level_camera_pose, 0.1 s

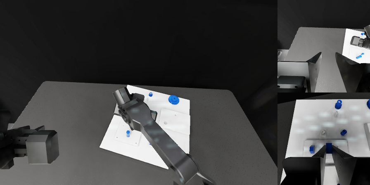R 25 537 306, 15 82 56, 96 0 -27, 10. L -243 311 118, -3 65 76, 100 1 3, 32. Camera 581, 5 78 62, 100 -6 0
R506634326515582556596500473010 L439578279497565576600501503032

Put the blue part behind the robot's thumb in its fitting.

R506635326515582555597500474000 L439578279497566576600501503032
